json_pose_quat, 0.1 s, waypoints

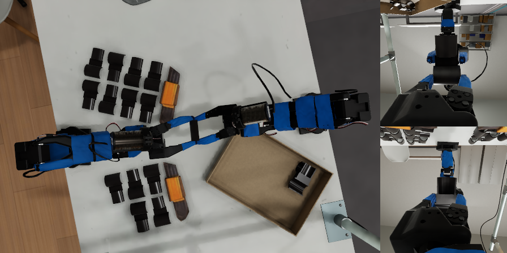R 4 -10 151, 4 99 -10, -100 4 -1, 40. L -4 7 179, -4 -100 -1, 100 -4 1, 41. Camera 1 4 710, 2 0 -100, -14 -99 -1
{"right": {"position": [0.004, -0.010, 0.151], "rotation": [0.487, -0.518, 0.532, 0.460], "gripper": 0.040}, "left": {"position": [-0.004, 0.007, 0.179], "rotation": [0.490, 0.516, 0.491, -0.504], "gripper": 0.041}}

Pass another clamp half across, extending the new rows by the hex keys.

{"right": {"position": [0.004, -0.009, 0.150], "rotation": [0.485, -0.518, 0.533, 0.460], "gripper": 0.021}, "left": {"gripper": 0.018}}
